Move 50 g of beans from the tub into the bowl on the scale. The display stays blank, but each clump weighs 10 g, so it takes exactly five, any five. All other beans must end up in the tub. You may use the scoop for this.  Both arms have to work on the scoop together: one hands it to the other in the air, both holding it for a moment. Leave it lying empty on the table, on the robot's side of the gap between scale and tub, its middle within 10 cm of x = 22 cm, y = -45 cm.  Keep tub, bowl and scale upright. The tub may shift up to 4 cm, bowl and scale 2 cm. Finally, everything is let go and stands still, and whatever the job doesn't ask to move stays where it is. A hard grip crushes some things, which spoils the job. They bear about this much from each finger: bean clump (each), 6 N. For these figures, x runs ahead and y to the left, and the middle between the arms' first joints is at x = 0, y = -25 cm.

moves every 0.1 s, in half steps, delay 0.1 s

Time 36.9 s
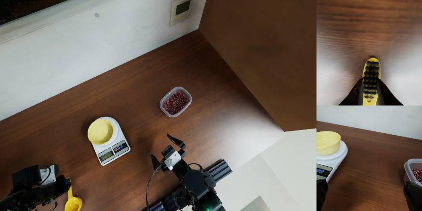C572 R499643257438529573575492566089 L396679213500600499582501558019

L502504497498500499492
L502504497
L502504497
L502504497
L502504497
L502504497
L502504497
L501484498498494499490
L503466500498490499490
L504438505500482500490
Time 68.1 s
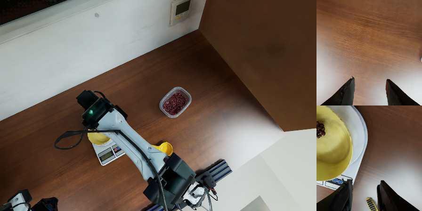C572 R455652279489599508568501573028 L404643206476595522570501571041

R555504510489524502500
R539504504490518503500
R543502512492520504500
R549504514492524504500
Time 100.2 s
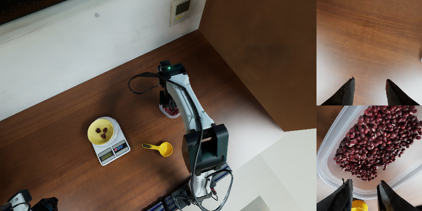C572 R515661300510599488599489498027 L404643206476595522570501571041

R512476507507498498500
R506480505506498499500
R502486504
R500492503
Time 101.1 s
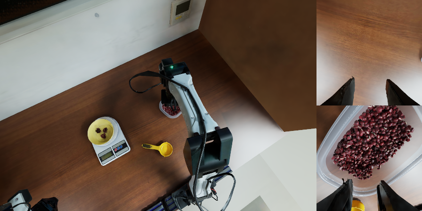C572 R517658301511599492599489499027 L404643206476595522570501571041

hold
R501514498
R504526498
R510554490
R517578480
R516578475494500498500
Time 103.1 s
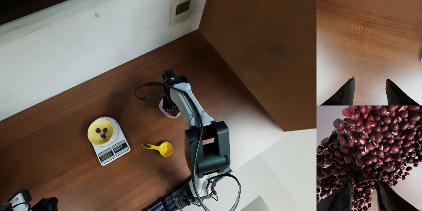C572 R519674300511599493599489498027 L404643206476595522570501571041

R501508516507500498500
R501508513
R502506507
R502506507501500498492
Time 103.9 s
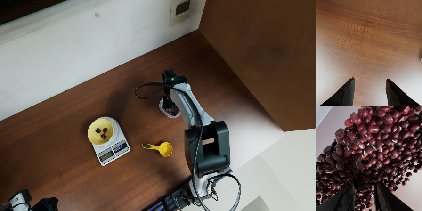C572 R519674302511599496599489497021 L404643206476595522570501571041

R497486518507500500500
R493442510502500501500
R488396503497500500500
R476368505502488504500
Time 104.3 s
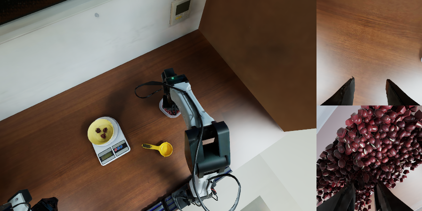C572 R519673302512599496599488497021 L404643206476595522570501571041

R466364502509478509500
R468404499509480509500
R474434501510486510500
R484464498506492509500
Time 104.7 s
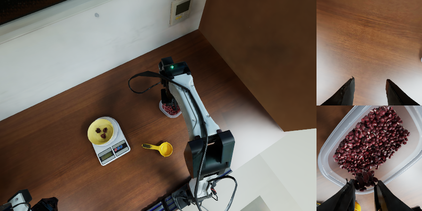C572 R517655303512599496599488504021 L404643206476595522570501571041

R488474493502496507500
R488474493502496507500
R488474493502498507500
R488476496502498507500
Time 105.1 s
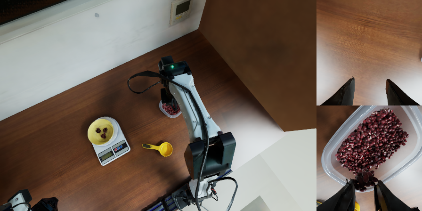C572 R517654302511599497599489506021 L404643206476595522570501571041

R490480500504498505500
R493490500
R496498499
hold
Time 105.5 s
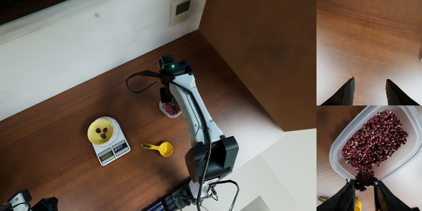C572 R516651302509600499599491507021 L404643206476595522570501571041

hold
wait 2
R485502494499496502500
R468502486500490503500
R446502476499482504500
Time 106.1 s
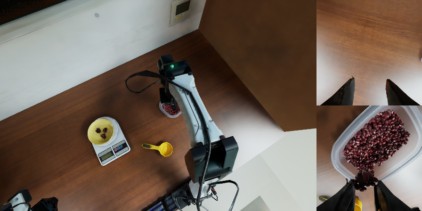C572 R514651302509600499599491508021 L404643206476595522570501571041

R432502468501476506500
R428504460498474506500
R427508461498474506500
R428510463498474506500
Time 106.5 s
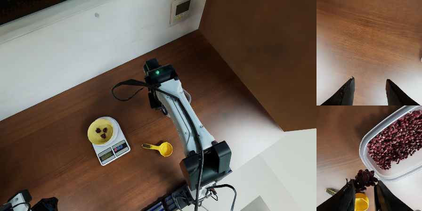C572 R502650297506600500597494522021 L404643206476595522570501571041

R428512463500474507500
R428510463500474507500
R428508463498474506500
R428508463498474506500
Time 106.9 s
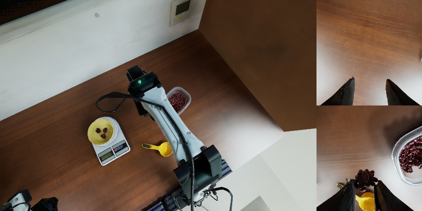C572 R489650291502600501593497537021 L404643206476595522570501571041

R428508467500474507500
R425508470501474508500
R421508472501474508500
R420508474501474508500
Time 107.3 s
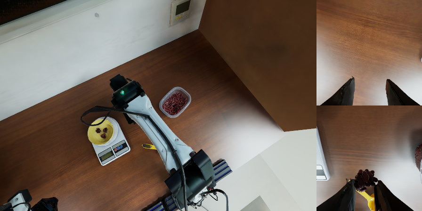C572 R477650285499600502586500550021 L404643206476595522570501571041

R419512475500472507500
R419520475498472506500
R420528474495472504500
R421530472495474504500
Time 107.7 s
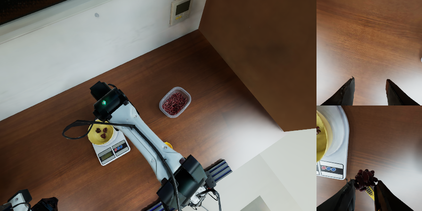C572 R464647279493600504577503564021 L404643206476595522570501571041

R420528471495474504500
R421526469496472502500
R421526469496472502500
R424530469496472502500
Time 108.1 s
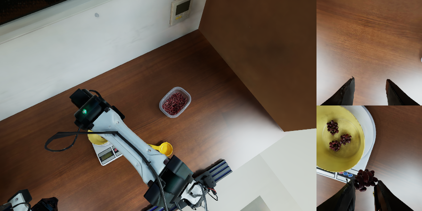C572 R450647275487599503566506575021 L404643206476595522570501571041

R425532467496472502500
R428540467494474501500
R428546470494474498500
R445568477494480495500
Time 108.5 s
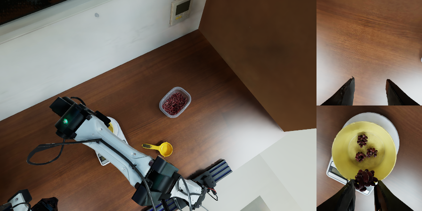C572 R437647269483599502554508584021 L404643206476595522570501571041

R463584486493488492500
R480582493493494492500
R491580499493498492500
R500580497493498490500
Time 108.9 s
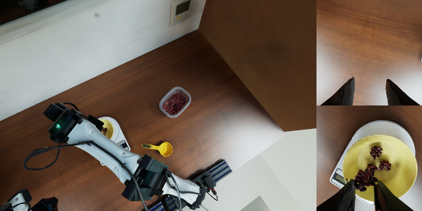C572 R430653267483598500548508588021 L404643206476595522570501571041

R504580495491498489500
R504578495491500489500
R504572495493500490500
R505564496493500490500
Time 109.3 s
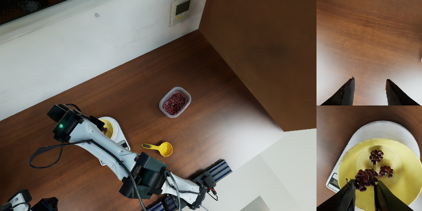C572 R429658267483599499547509588021 L404643206476595522570501571041

R506564495493500490500
R507566498494500491500
R507568498494500491500
R510564497493500490500
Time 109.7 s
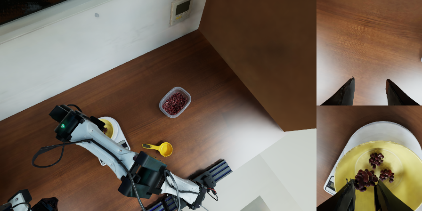C572 R429660267483599499547509588021 L404643206476595522570501571041

R510556497493500490500
R510554497494500491500
R507552498494500491500
R510550497494500491500
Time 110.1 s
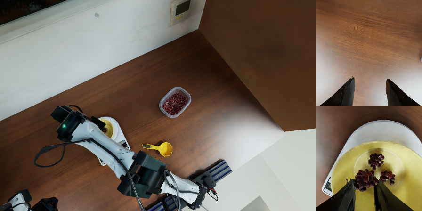C572 R429662267484599499547509588021 L404643206476595522570501571041

R510548497494500491500
R510548497494500491500
R507542498494500491508
R506528499496500495508
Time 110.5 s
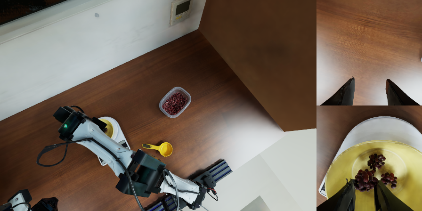C572 R430664267485599498547509588021 L404643206476595522570501571041

R502510501
hold
R500496503
R500496503
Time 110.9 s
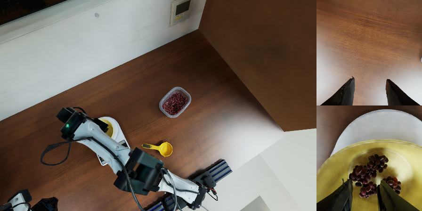C572 R430668266488599496547509588028 L404643206476595522570501571041

R499496502
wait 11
R495488504502500504500
R489480509502500507500
R496436509504500508500
R503392510506500512500
R523384519507510510500
R543390529507520510500
